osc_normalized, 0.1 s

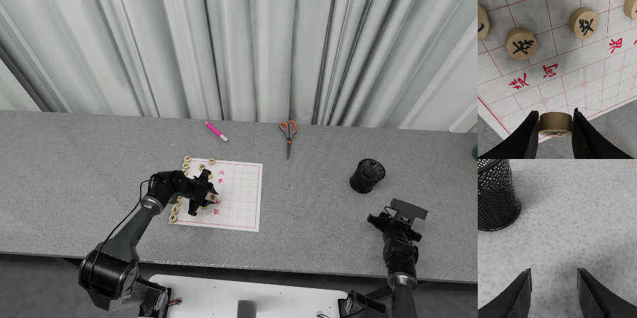R 256 -414 78, 70 -29 -65, -38 -93 1, 36. L 292 156 80, 23 -42 -88, 90 -24 36, 25. Camera -116 43 905, 56 3 -82, 6 -100 0

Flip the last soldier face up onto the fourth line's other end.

[0.000, 0.000, 0.000, 0.000, 0.000, 0.000, 0.28, -0.042, 0.030, -0.005, -0.002, 0.059, 0.094, 0.65]
